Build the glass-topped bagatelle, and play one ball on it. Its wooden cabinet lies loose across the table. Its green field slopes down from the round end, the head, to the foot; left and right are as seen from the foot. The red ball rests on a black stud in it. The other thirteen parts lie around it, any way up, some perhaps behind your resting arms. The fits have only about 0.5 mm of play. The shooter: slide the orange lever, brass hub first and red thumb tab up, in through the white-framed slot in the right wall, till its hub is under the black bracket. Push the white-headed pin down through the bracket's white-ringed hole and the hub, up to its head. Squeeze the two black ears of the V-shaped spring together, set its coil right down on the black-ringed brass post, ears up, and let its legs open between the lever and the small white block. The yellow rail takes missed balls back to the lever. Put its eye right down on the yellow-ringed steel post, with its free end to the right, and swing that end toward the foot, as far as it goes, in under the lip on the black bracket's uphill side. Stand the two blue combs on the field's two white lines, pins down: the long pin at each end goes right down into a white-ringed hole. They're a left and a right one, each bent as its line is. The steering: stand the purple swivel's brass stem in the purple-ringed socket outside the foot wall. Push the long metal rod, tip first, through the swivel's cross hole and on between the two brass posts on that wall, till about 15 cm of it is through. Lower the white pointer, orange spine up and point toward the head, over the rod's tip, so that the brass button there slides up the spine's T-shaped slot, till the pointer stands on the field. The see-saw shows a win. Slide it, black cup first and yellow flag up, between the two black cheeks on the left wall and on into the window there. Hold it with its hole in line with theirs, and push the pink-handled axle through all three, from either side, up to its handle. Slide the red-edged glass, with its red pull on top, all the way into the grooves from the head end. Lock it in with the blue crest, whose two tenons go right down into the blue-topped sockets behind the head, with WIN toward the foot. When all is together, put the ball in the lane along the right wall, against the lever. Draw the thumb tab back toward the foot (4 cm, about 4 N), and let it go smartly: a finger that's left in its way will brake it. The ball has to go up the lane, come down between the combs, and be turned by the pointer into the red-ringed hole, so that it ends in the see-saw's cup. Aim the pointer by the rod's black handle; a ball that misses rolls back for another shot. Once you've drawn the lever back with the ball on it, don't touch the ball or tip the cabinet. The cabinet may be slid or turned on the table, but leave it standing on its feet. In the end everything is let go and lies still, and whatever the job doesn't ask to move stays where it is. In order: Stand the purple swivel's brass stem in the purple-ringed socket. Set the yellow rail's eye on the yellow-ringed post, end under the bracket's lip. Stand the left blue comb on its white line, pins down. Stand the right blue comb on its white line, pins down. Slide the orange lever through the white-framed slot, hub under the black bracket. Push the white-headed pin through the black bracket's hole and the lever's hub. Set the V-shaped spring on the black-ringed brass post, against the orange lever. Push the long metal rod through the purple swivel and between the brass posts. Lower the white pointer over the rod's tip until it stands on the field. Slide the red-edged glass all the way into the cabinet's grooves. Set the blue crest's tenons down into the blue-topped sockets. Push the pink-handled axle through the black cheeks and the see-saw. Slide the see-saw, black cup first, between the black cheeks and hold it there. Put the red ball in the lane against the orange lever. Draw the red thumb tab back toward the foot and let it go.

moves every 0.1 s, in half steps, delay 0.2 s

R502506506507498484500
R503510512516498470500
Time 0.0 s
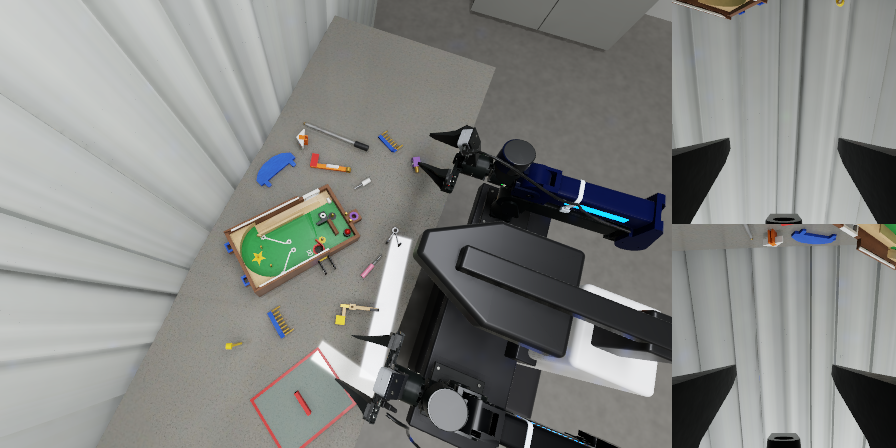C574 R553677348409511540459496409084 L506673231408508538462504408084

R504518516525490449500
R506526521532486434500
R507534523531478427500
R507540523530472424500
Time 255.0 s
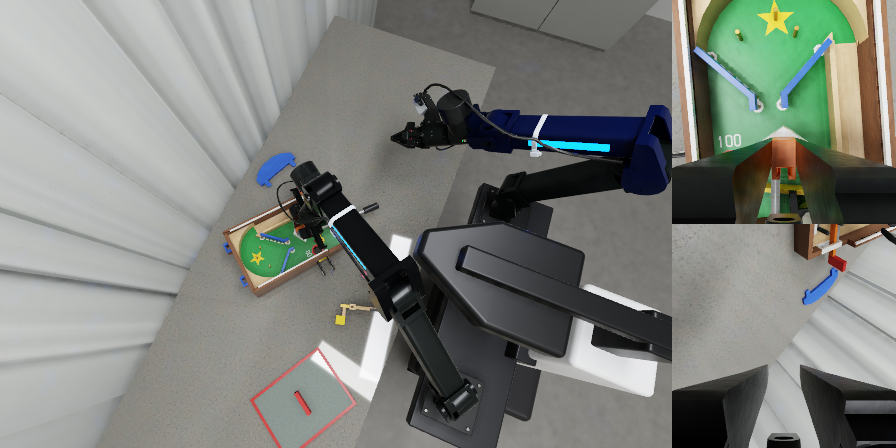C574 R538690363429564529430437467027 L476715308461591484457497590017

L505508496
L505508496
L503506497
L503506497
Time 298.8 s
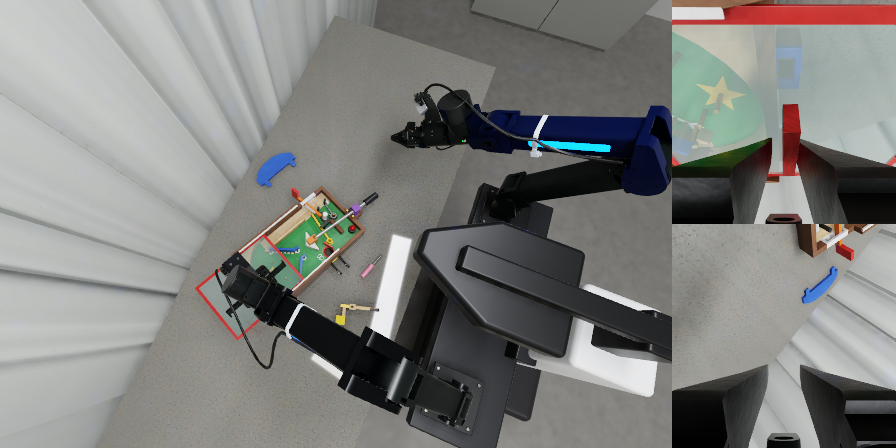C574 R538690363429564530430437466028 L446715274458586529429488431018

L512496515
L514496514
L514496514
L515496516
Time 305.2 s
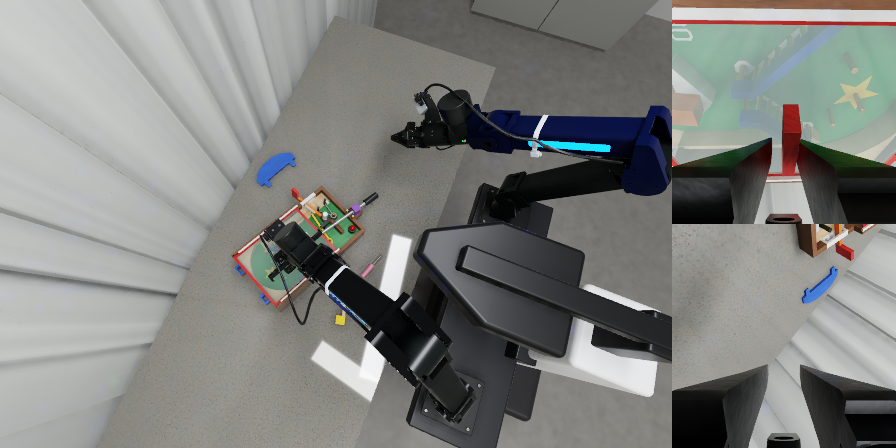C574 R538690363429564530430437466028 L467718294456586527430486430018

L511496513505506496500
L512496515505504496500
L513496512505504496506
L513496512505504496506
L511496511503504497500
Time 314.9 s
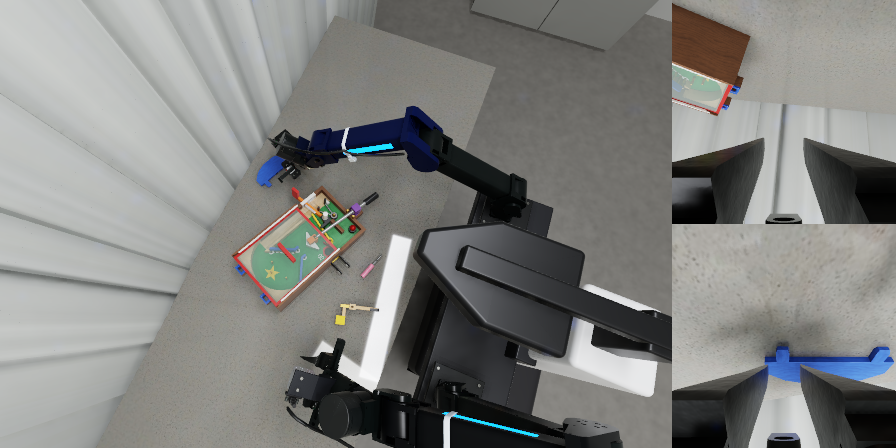C574 R468735367465587536428499431028 L482690226429564531467509406030

R505506502 L496498491
R505506502 L497498493
R503506503 L498500494
R503506503 L498500494
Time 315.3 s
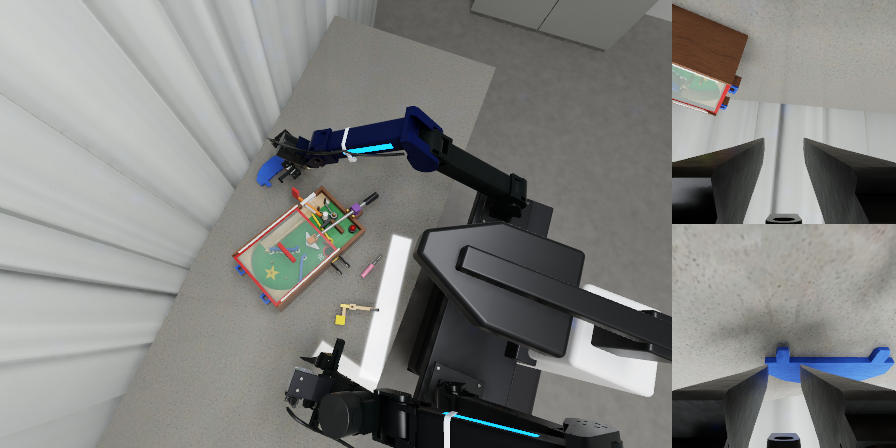C574 R468735367465587536428499431028 L482690226429564530468508406030

R503506503 L498500494
R503506503 L498500494
R503506501 L498500494
R503506501 L498500494
R503506501 L498500494
R503504501 L498500494
R503504501
R503506501
R503506501
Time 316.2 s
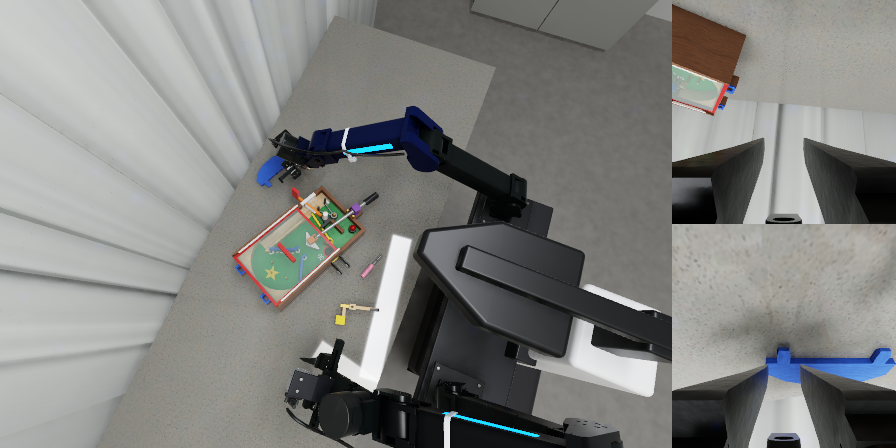C574 R468735367465587536428500431028 L482690225429564529469508405030

R500510504
R496514506
R497516508
R497516508501498497500
R496516506
R496516506
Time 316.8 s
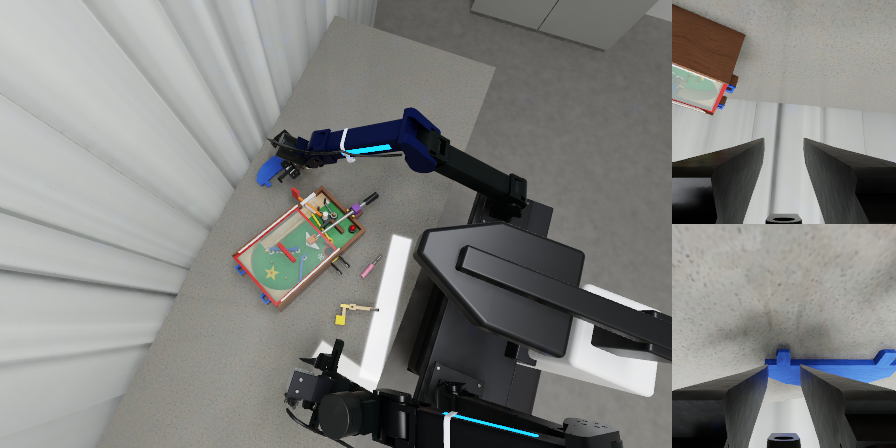C574 R467737368465586536428500431028 L482689225429564529469508405030

R498518505
R498518505
R498520505
R499516503
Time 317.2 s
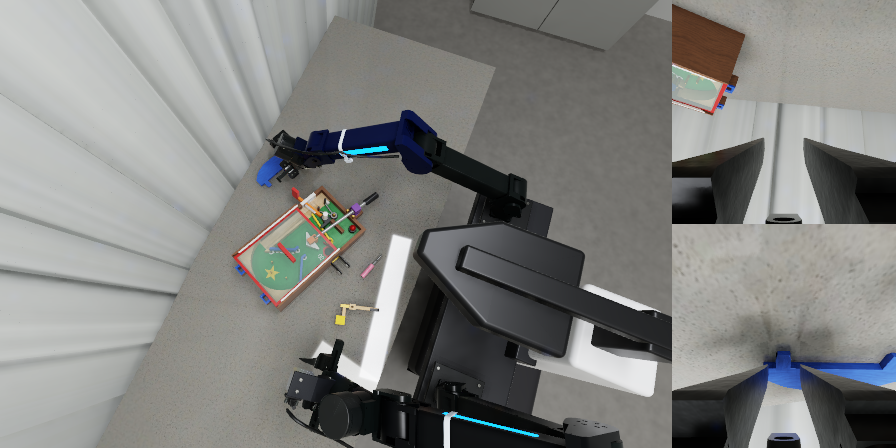C574 R466739369465586536428500430028 L482690225429564529469508405030

R498514501
R498512501
R500510500
R502508499
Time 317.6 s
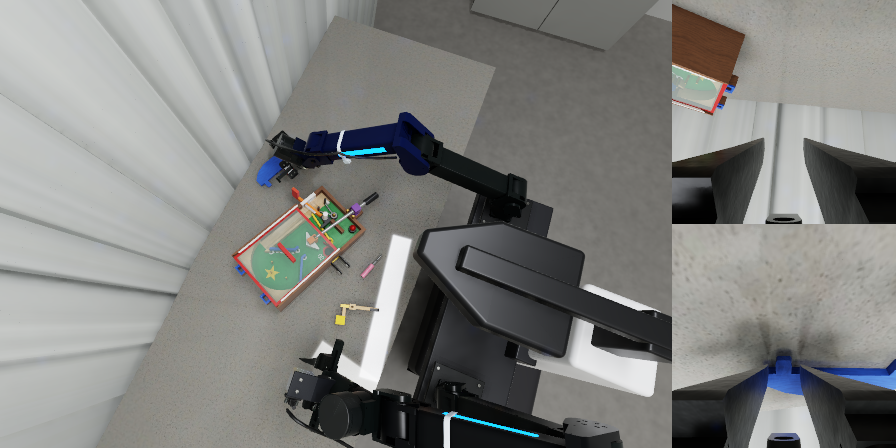C574 R465741370465586537428501430028 L482690225429564529469508405030

R502506499
R502506499
R502506499
R501506497
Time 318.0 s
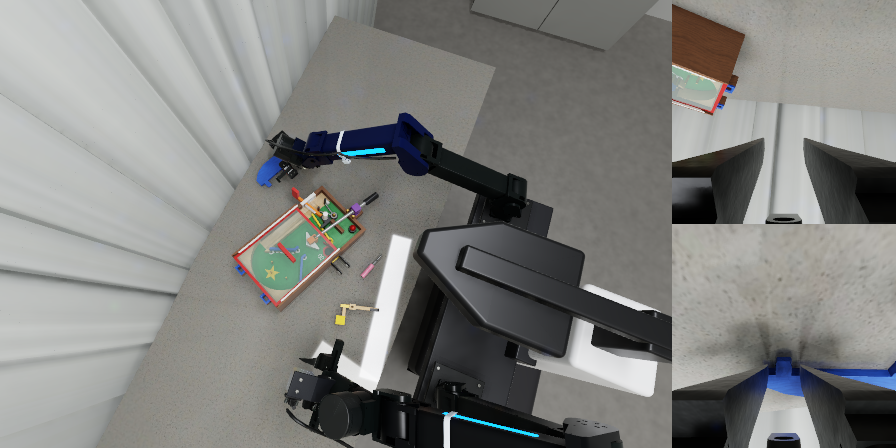C574 R465742371465586537428501430028 L482690225429564529469508405030

R501506497
R503506497
R503506497
R503506497
R503506497
R503506497
R503506497
R503506497
R501506497
R501504497
R501504497
R501504497
R501504497
R501504497
R501504497
R501504497
R501504497
R502504499
R502504499
R502504499498500501473
R502502499498500501473
R501500502500500500487
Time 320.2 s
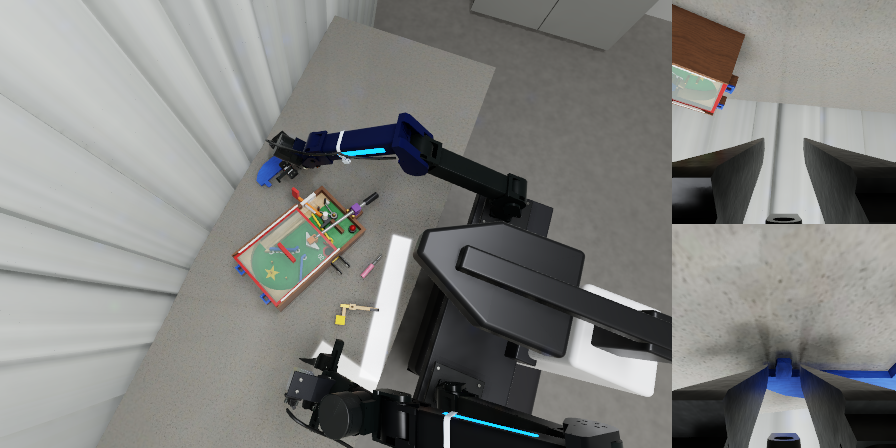C574 R465742370465587536428500430021 L482690225429564529469508405030

R501500502500500500487
R501500502500500500488
hold
R501496502
R501492502
R501494502
R501494502
R500494500
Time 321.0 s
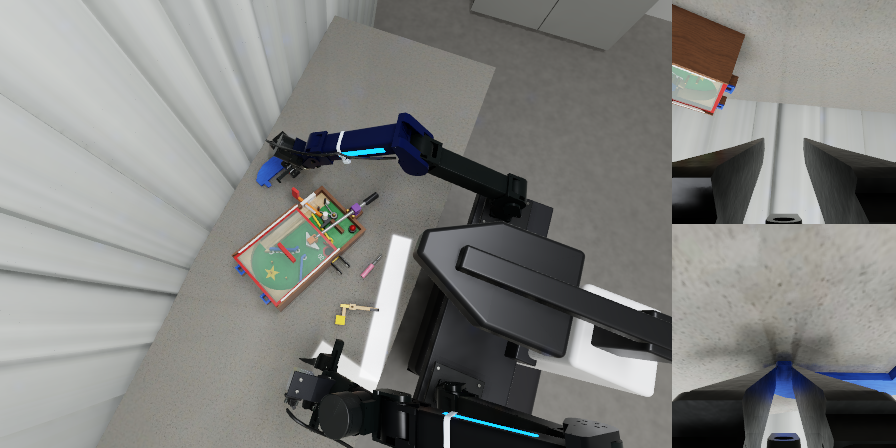C574 R465742370465587536428500430014 L482690225429564529469508405030

R500494500
R498494501
R498494501
R498494501
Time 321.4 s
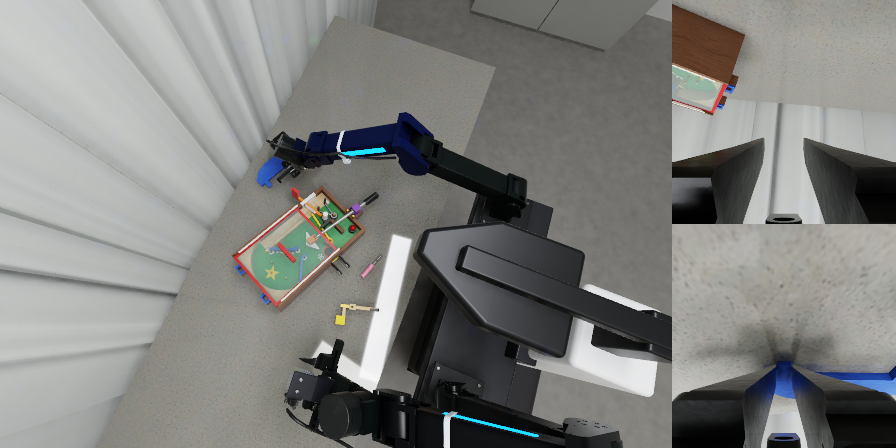C574 R465742370466587536428500430014 L482690225429564529469508405030

R498494501
R498494501
R498494501
R498494501
R498494501
R498494501
R498494501
R498496501
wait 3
R500486500 L508498531509512496500
R500472500 L518496562517522493500
R499454496500492500490 L530494608529538486500
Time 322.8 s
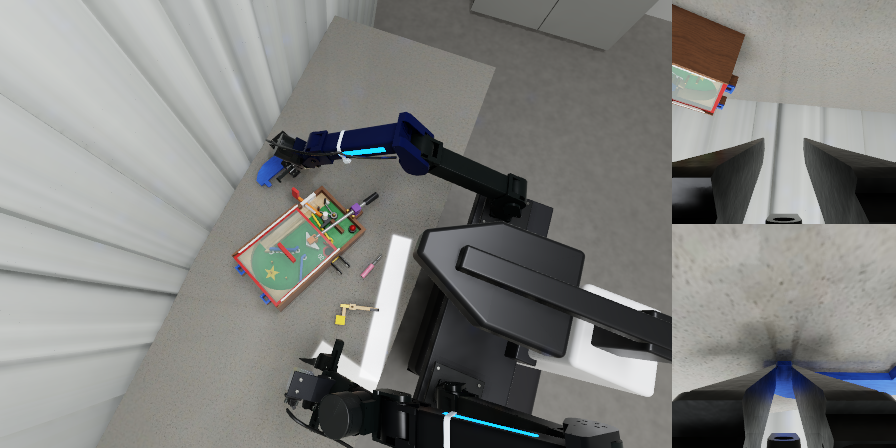C574 R465742370465587536428500430014 L482690225429564530468508406030

R497444493500486500490 L538492633536548481500
R497442477499462498490 L545490646538552476500
R499448466500442496490 L546488648537552474500
R500450457503426497490 L546488648536552473494
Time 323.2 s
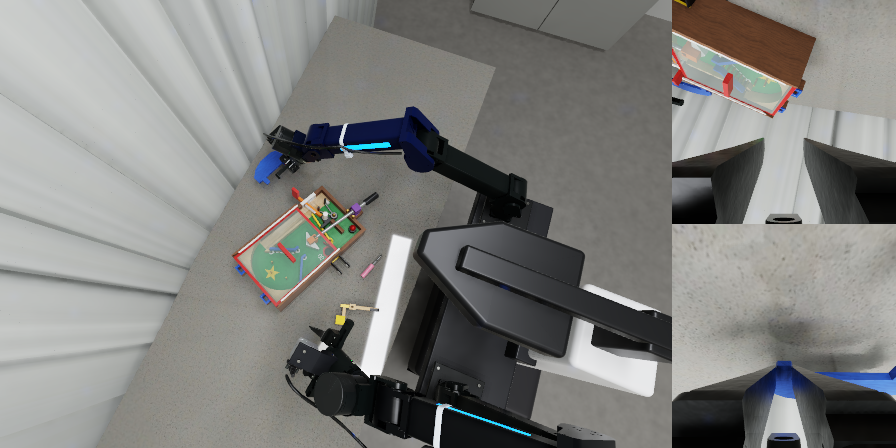C574 R465732369463587533433500425014 L487689245445562556448527419030

R501450454504418499490 L546486648536554471494
R505446453508414503490 L547484645532554468495
R510446451509414507490 L549484644529554465500
R516446448511414511490 L548486638525550464500
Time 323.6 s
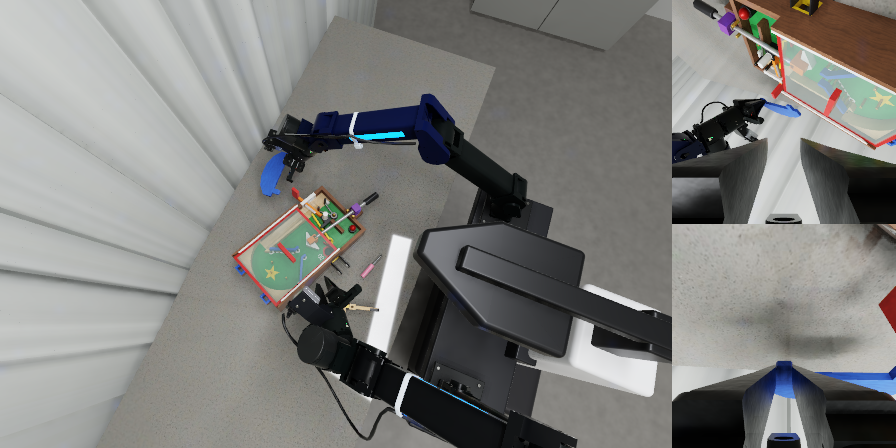C574 R466722362454588515473502404014 L494688274481554582432553449025

R519444445510414515490 L547490630523546465500
R525444445512416519490 L539498598516532474500
R529444443513416523490 L531506572509520484500
R535444443513418527490 L516504541503508492500
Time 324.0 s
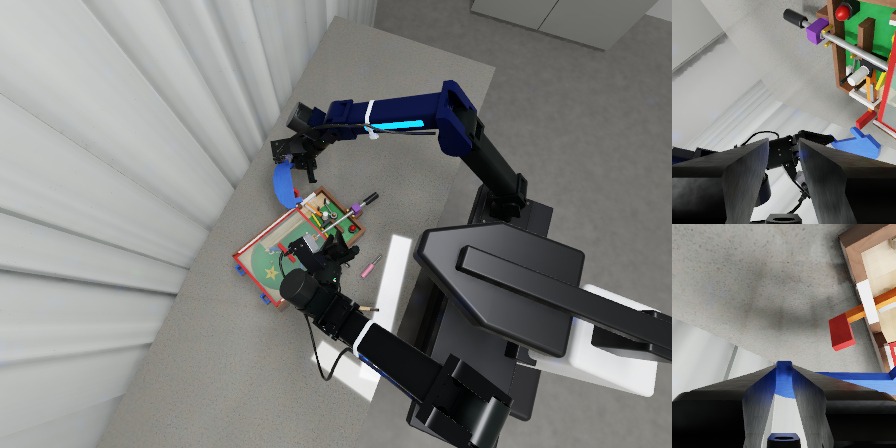C574 R471712352447584493525508404014 L501687300517540590434572480024

R539442441513418532490 L509504522502504495500
R544442442514420535490 L501502508
R549442440515420537490 L501502504
R555442439514422542490 L503500503
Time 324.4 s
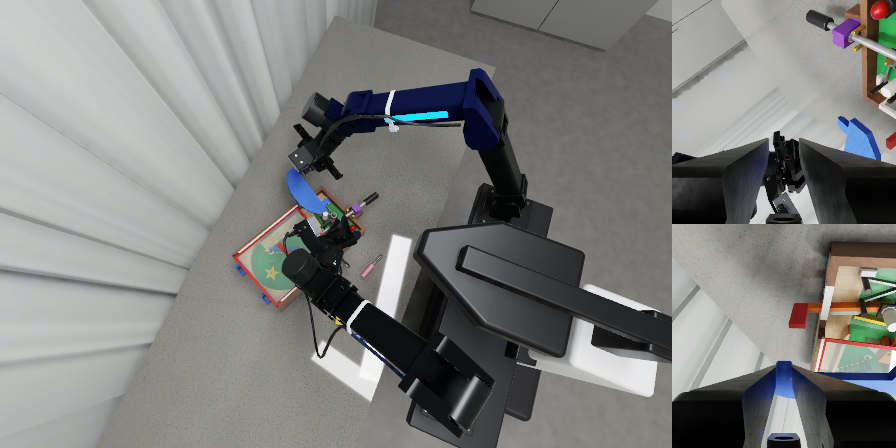C574 R479701343443577471566523429014 L504688307524537590436576486024

R564444438513424544490 L504500500
R563448443511432543490 L504500500
R560452446508438542490 L505500502
R542468460504456531490 L504500500
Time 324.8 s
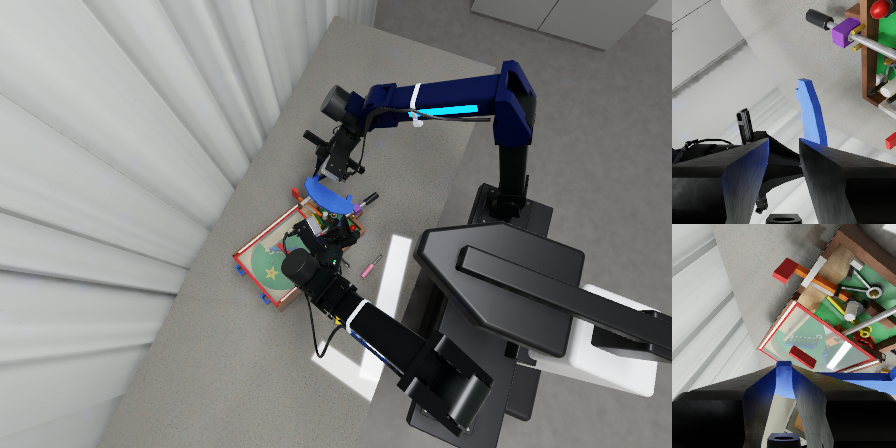C574 R490691334443566452582548468014 L504688307524537590437576486024

R528482472501472519490 L504500500
R515492483499488507490 L504502500
R509494490496494501490 L504502500
R505496491494496500490 L504500500
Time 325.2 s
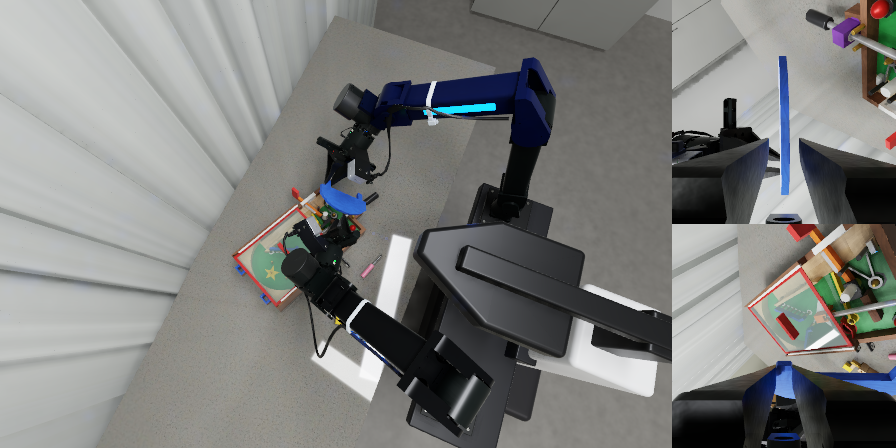C574 R497686329445559442577563491014 L504688308524537590437576486024

R505496491493496499490 L505500502
R503496492493498499490 L504502500
R503496492494498500490 L504500500
R503496492494498500490 L504500500
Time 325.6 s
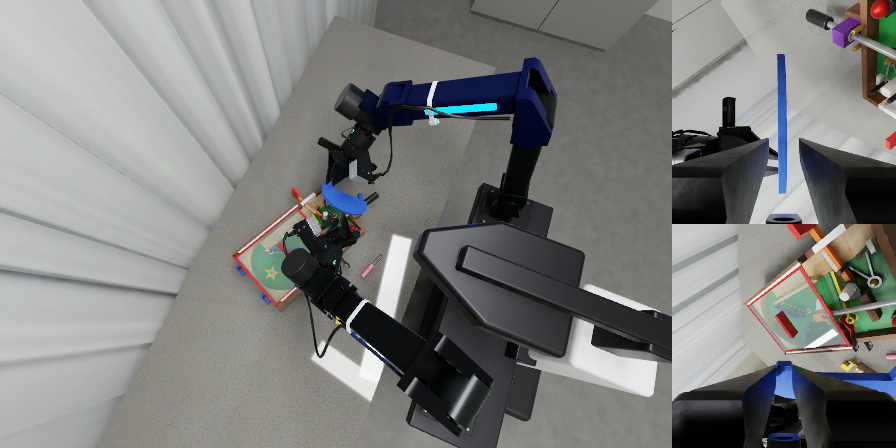C574 R497686329445559441577563492014 L504688308524537590437576486024

R503496492494498500490 L504502500
R503496492493498499490 L504500500
R503496492493498499490 L504500500
R505496491493498499490 L504502500
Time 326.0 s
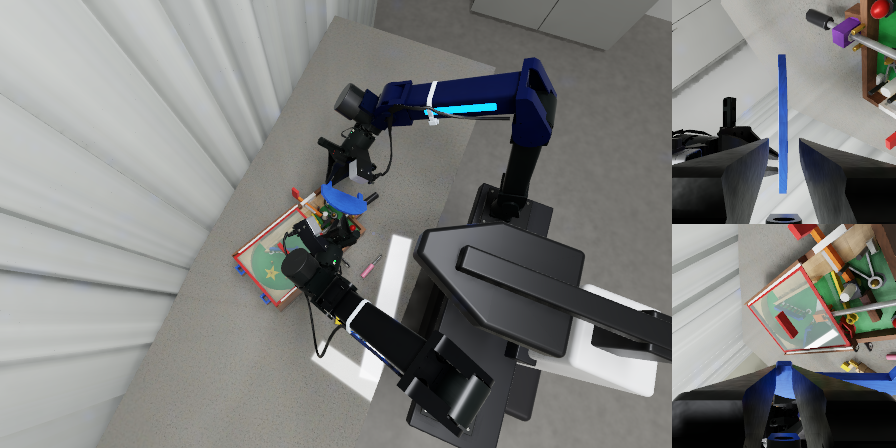C574 R497686329445559441577564492014 L504688308524537590437576486024

R503494492493498499490 L504500500
R503496492493498499490 L505500502
R503494492494498500490 L504502500
R503494492494498500490 L504502500
R503496492494498500490 L504500500
R505496491493498499490 L504500500
R505496491493498499490 L504502500
R504496490493498499490 L504502500
R504494490493498499490 L504500500
R505494491493498499490 L504500500
R505496491493498499490 L504500500
R503496492493498499490 L504500500
R503494492494498500490 L504502500
R503494492494498500490
R503494490494498500490
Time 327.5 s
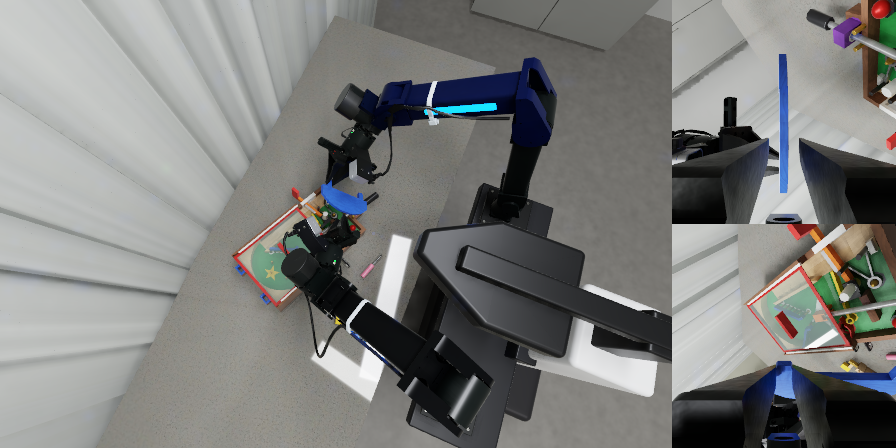C574 R497686329445559441577563492014 L504688308524537590437576486024

R504496490493498499490
R505496491493498499490
R505496491493498499490
R504496490493498499490
R504496490493498499490
R505496491493498499490
R505496491493498499490
R504496490493498499490
R504494490493498499490
R506494487492496497490
R506494487492496497490
R504494488493496499490
